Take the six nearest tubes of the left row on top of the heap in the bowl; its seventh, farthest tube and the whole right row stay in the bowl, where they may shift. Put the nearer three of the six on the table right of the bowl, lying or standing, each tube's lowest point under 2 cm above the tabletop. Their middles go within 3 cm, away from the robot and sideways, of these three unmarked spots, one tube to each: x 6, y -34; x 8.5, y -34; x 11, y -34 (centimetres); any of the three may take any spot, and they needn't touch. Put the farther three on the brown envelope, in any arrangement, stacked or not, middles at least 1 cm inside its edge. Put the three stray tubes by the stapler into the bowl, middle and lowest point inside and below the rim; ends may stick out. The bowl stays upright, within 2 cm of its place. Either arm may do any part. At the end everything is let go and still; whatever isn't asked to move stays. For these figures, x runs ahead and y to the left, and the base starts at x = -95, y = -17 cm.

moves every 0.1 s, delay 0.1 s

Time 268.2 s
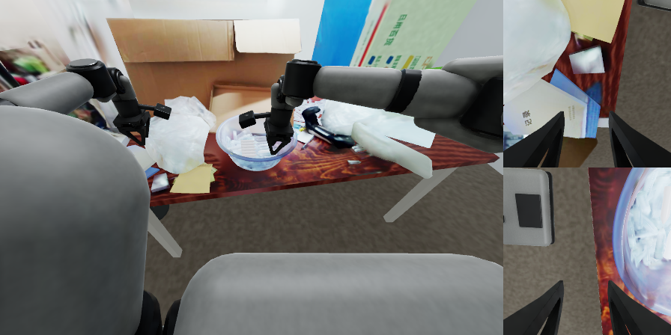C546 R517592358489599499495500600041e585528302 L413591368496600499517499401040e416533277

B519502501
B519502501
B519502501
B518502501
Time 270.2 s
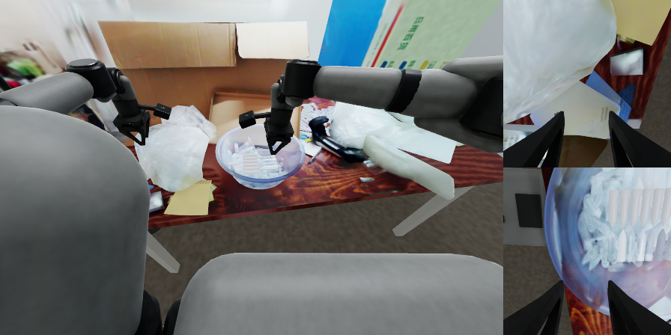C546 R515591359489599499495500600041e583527304 L411590369496600499517499401040e414533278

B519502501
B519502501
B519502501
B519502501
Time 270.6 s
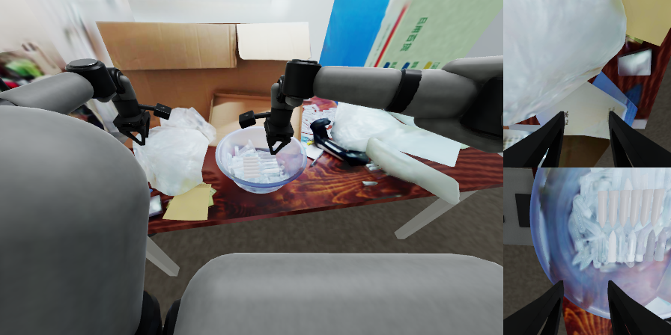C545 R516587354489599499496500600041e583523299 L411586365496600499516499401040e414528274

B519502501
B519502501
B519502501
B519501501
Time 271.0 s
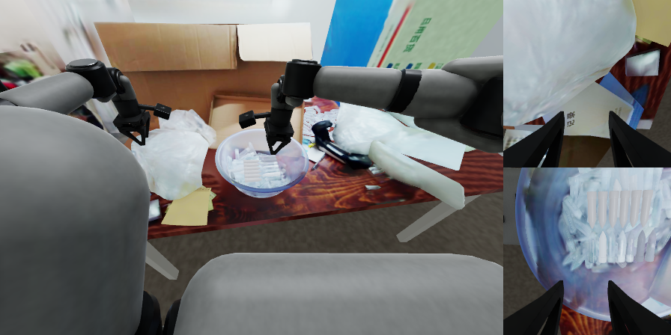C546 R516589359489599499495500600041e584526303 L412589369496600499517499401040e415531278

B519501501
B519502502
B518502501
B518502501
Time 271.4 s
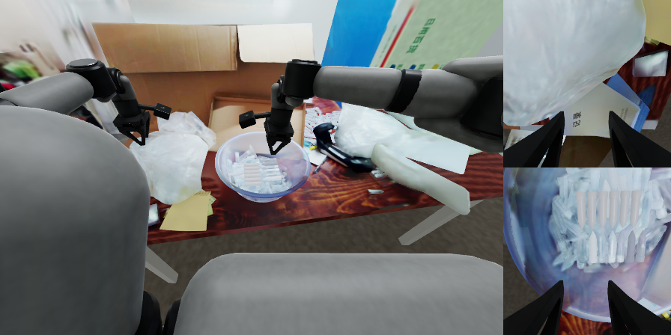C546 R514588356489599499495500600041e582525301 L410587366496600499517499401040e413530275

B518502501
B514501501
B509501501
hold
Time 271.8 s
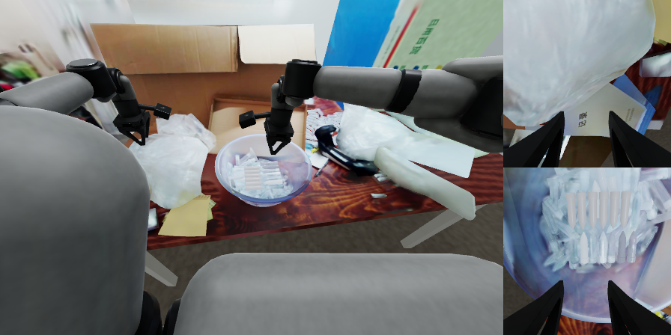C546 R512589360489599499494500600041e580525305 L408588370496600499518499402040e412531278

hold
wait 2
R498511497499500504500
R495523494499499508500
R493546489498498513500
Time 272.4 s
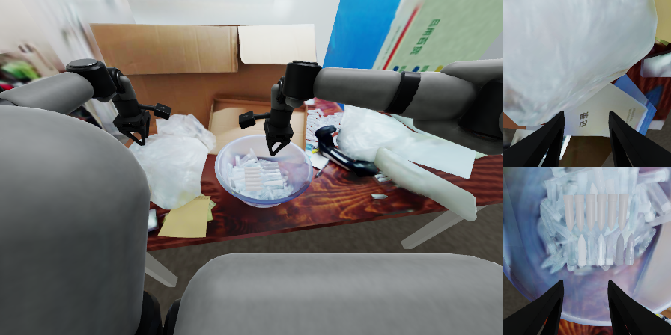C546 R511592359485599499493500600041e583531304 L408588369496600499518499402040e412531278

R493558485498498518500
R495560485497499516500
R498554488497500512500
R498537496499501506500
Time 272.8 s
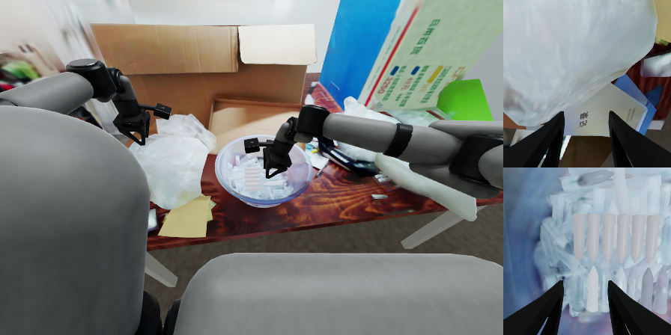C546 R508615353464593494489502599041e589547300 L408588369496600499518499402040e412531278

R500526500
R500512503
R497502501
R498499502
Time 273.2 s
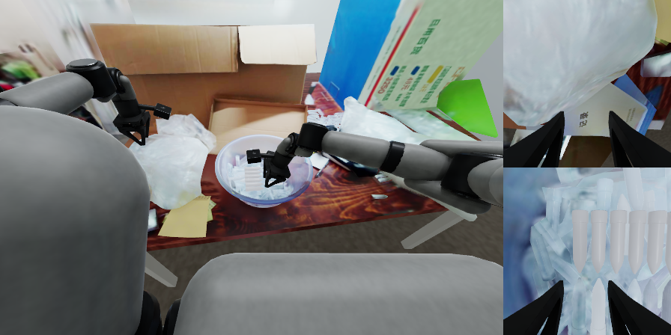C546 R508621353463593495491502600041e589552299 L408588369496600499518499402040e412531278

hold
hold
hold
hold
hold
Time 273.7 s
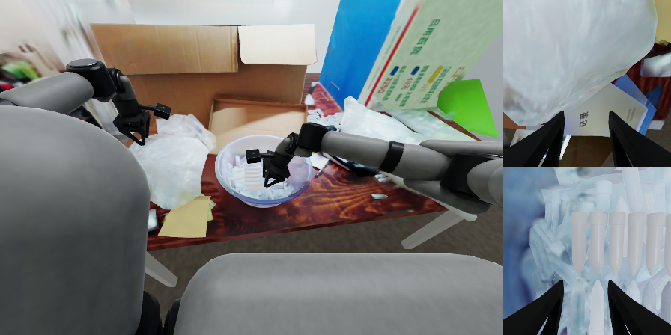C546 R508621353463593495491501600041e589553299 L408588369496600499518499402040e412531278

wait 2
R499506499
R499513499
R499513498
R499510497
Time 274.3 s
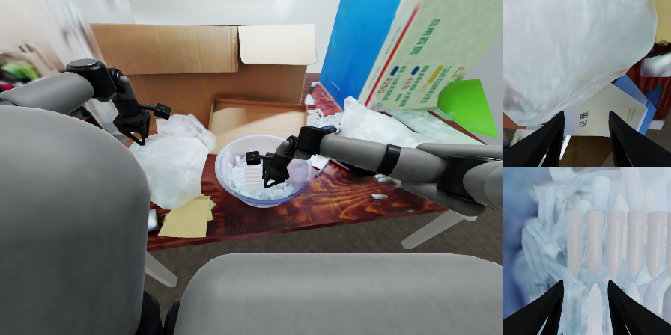C546 R508625354463593496491501600041e588554299 L408588369496600499518499402040e412531278

R499507499
R499508499
R495505497
R490501496
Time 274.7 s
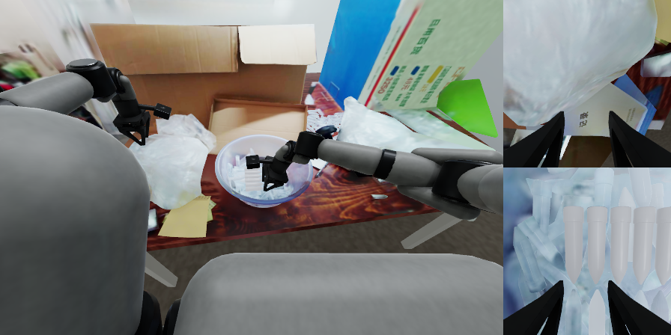C546 R507628353462593496491501600041e587556299 L408588369496600499518499402040e412531278

R487498496
R488499496
R487500497
R486500498
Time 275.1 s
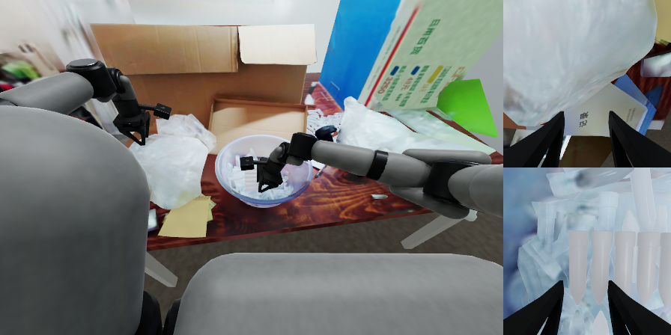C546 R502628352462592496490501600041e584558300 L408588369496600499518499402040e412531278

R486499498
R486499497
R492500498500501500495
R498500498500501500495
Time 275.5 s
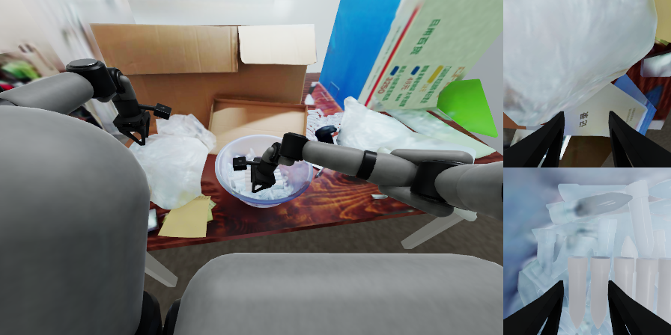C546 R496628352462592496490500600038e581559302 L408588369496600499518499402040e412531278

R502500499499501499494
R501499499499500499494
R501499499500500499494
R501499499500500500494
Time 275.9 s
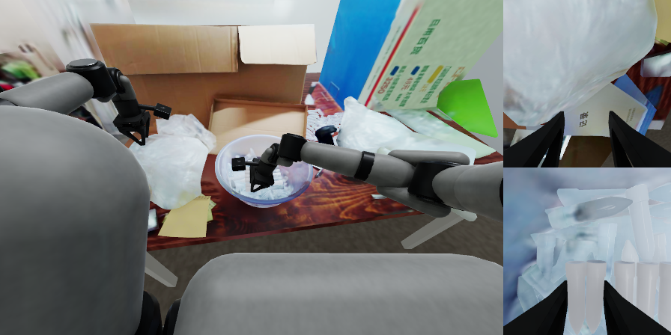C546 R496628352462592496491500600031e581559302 L408588369496600499518499402040e412531278

R501499498499500500494
R501499499499500500495
R500498499500500500507
R500485499
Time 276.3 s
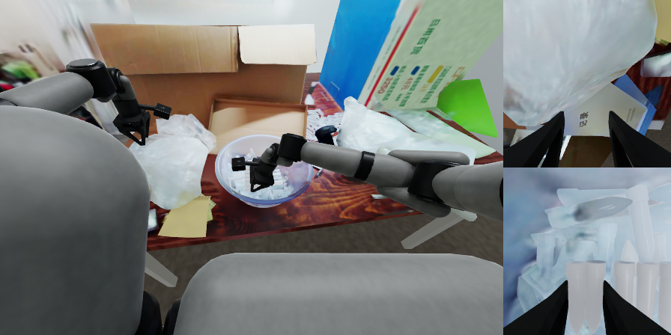C546 R496628352462592496491500600030e581559302 L408588369496600499518499402040e412531278

R500473498
R500467499
R500470499
R501483501
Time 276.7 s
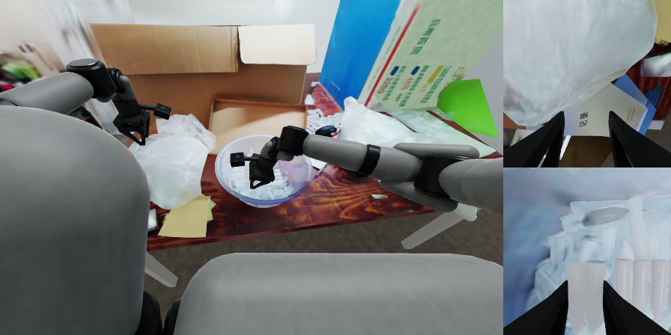C546 R496619351463593496491500600030e582556302 L408588369496600499518499402040e412531278

R501492501
R500496500
R500497499
R500497499
R500497499
R500497500
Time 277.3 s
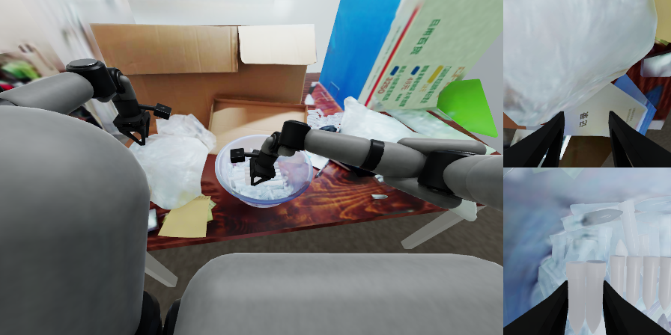C546 R496618351463593497491500600030e583554303 L408588369496600499518499402040e412531278

R500498500
hold
R500498500
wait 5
R500486500
R501474500
R513458502
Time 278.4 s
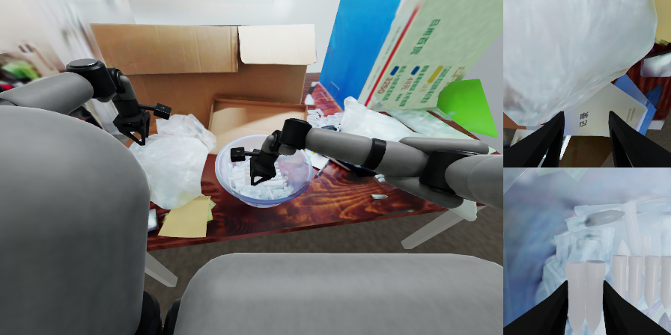C546 R496614350462592495491502600030e585551302 L408588369496600499518499402040e412531278

R526449503501500501500
R549463503501502503500
R564481501500503505500
R574499497498504505500
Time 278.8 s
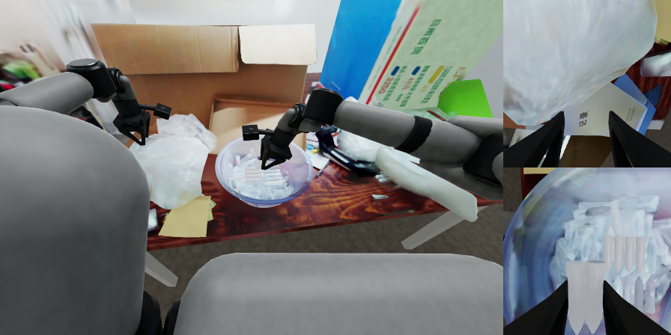C546 R511596351456590497491499600030e596542294 L408588369496600499518499402040e412531278

R575505496498504505500
R573505495498503505500
R572503495499503505500
R572504495499503505500
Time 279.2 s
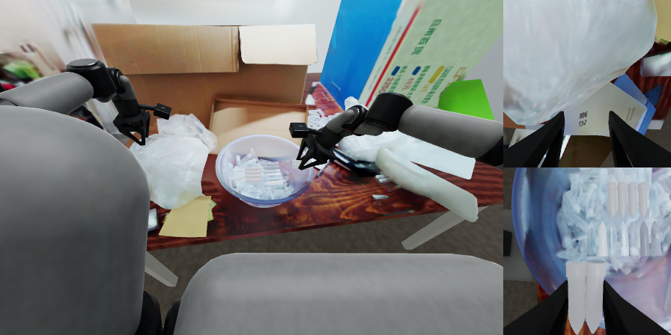C546 R539597350448585497494499600030e611536278 L408588369496600499518499402040e412531278

R573505496498503505500
R563525498498504504500
R550543497499503503500
R521560496499501503500
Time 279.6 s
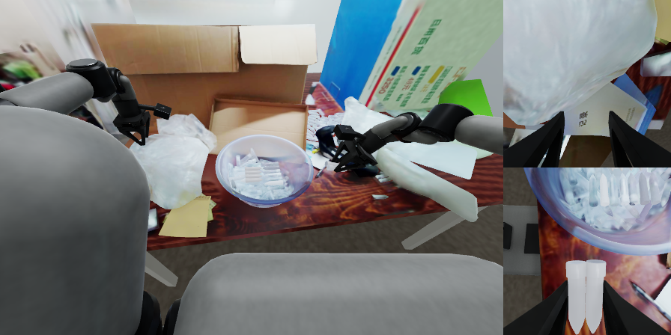C546 R564603349442581498496500600030e616534268 L408588369496600499517499402040e412531278

R504568498
R493562500
R492554501
R496541502
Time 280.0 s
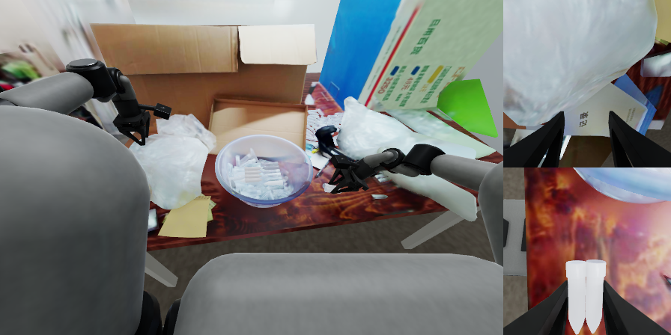C546 R565629347441581496496502600030e615547270 L408588369496600499518499402040e412531278

R497530503
R498517504
R500509504
R500503504501501499514
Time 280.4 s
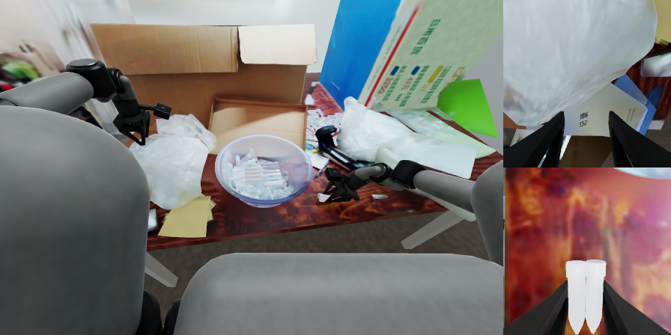C546 R563638347441580496496502600030e613554272 L408588369496600499518499402040e412531278

R501501504501501499513
R501500503501501500508
R502501503
R502501503
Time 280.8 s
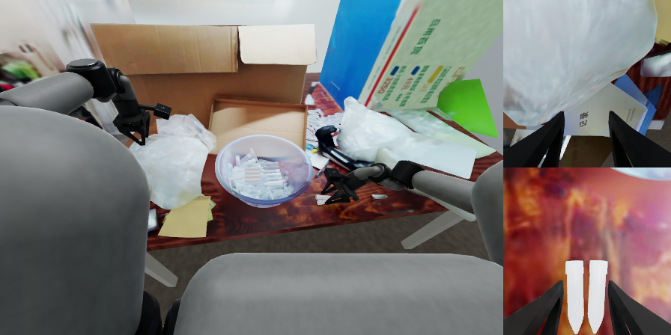C546 R563638347441580496496502600041e613555272 L408588369496600499518499402040e412531278

R501500503
R500499502
hold
hold
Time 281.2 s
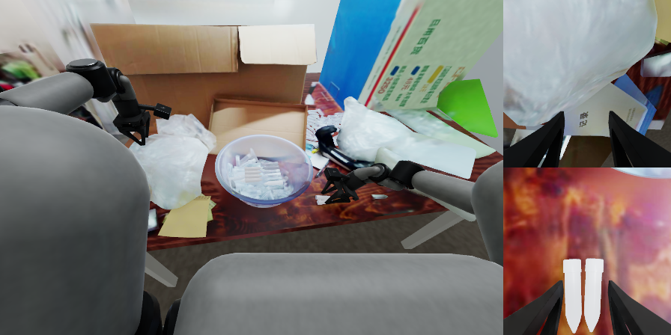C546 R563638348441580497497501600041e613554272 L408588369496600499518499402040e412531278

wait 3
R501488500
R502476500
R502455500
R503440500
R505432500
